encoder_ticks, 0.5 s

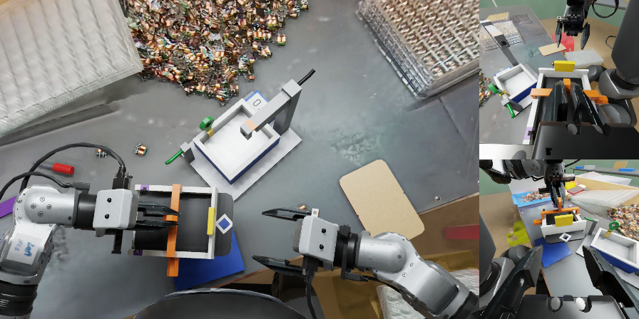R joints -2 -66 28 -38 39 4 31, 162 -33 135, 17 92 -35, 98 -19 -1, 60. L joints -1 60 5 -21 -32 9 -76, 184 104 144, -1 -92 -40, -100 3 -5, 8. Camera 107 3 718, 28 0 -96, 2 -100 0
2020,1293,2366,1616,2494,2094,2402,60,2032,2726,2107,1806,1683,2152,1180,8

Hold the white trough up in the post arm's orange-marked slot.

2003,1314,2385,1608,2480,2115,2387,60,1863,2718,1903,1850,1701,2160,1179,0
